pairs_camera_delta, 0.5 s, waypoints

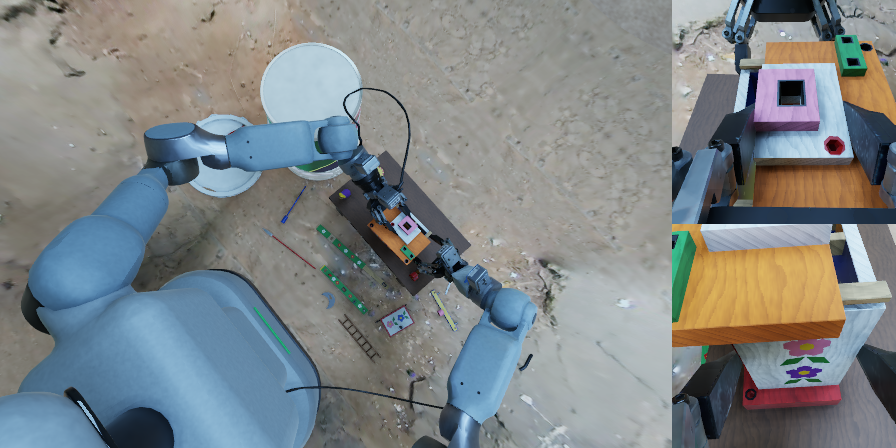R 234 56 981, -52 -46 72, 73 -68 10, 72. L 178 6 921, 59 70 40, -73 68 -10, 52. Camera 1205, 0 -14 -99

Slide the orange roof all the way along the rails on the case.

R: position x=+0 y=+0 z=+0 rotation rx=+0.0 ry=-0.1 rz=+0.0 grip=-10 | L: position x=+9 y=-9 z=+2 rotation rx=+0.1 ry=-0.1 rz=+0.0 grip=-41
